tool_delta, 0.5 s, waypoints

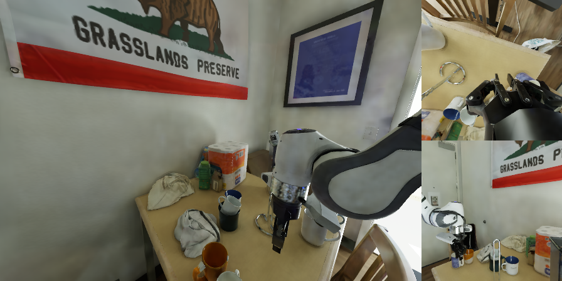R 210 385 328, -2 100 1, -58 -1 -82, 31. Camera 544, 0 21 98, 100 -1 0

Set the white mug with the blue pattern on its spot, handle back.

R474559511502503490499
